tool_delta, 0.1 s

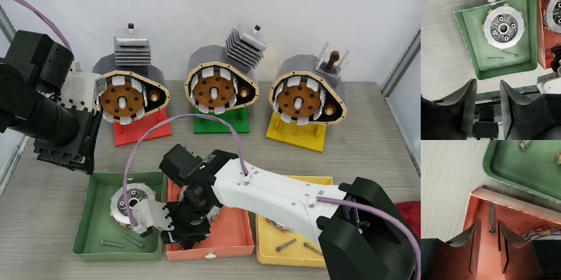R -55 659 219, -46 85 -27, -37 9 93, 18. L -231 458 293, 8 93 37, 98 0 -21, 30. Camera 709, 0 80 60, 100 0 0

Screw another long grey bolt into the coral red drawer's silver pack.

R495497502501498500499 L500500500500500500501
